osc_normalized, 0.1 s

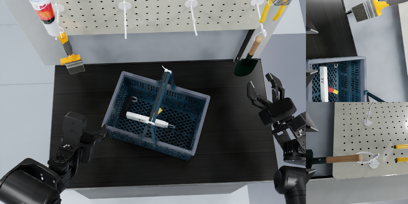R 534 -340 266, 92 36 12, 37 -93 -1, 59. L 460 140 200, 72 -28 -63, -36 -93 0, 61. Camera 147 -12 1186, 35 -2 -94, -7 -100 0

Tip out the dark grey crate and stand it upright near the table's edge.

[0.006, -0.017, 0.005, 0.003, -0.006, 0.016, 0.09, -0.007, -0.027, -0.014, 0.000, 0.000, 0.000, -0.11]
